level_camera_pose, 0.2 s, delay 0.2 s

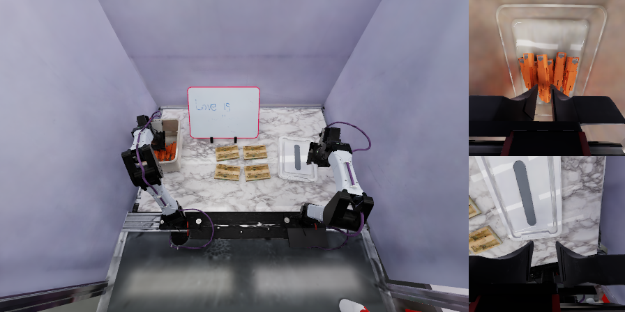R 397 820 428, 11 91 40, 97 -1 -24, 51. L -415 886 555, -4 91 41, 100 1 9, 30. Camera 957, 0 87 49, 100 0 0
R599705357511591540597499476051 L396722389496591541600501509030

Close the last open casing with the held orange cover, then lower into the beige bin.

R599705357511591540597499476052 L397702389496591541600500509030
